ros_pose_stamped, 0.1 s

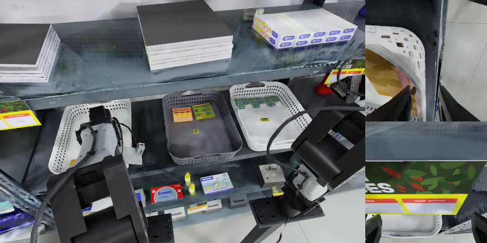R 192 -393 315, 85 0 -53, 0 -100 1, 98. L 196 301 59, 18 19 -96, -98 -4 -20, 33. Camera -176 124 662, 66 -10 -74, -16 -99 0
right_pose: {position: {x: 0.1923, y: -0.3934, z: 0.3152}, orientation: {x: 0.875, y: 0.003, z: 0.484, w: 0.002}}
right_gripper: {position: 0.0982}
left_pose: {position: {x: 0.1963, y: 0.3005, z: 0.0595}, orientation: {x: -0.720, y: 0.681, z: -0.002, w: 0.134}}
left_gripper: {position: 0.0329}

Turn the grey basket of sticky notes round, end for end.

right_pose: {position: {x: 0.1924, y: -0.3934, z: 0.3154}, orientation: {x: 0.875, y: 0.003, z: 0.484, w: 0.002}}
left_pose: {position: {x: 0.1990, y: 0.2909, z: 0.1020}, orientation: {x: -0.736, y: 0.644, z: 0.011, w: 0.209}}
left_gripper: {position: 0.0343}
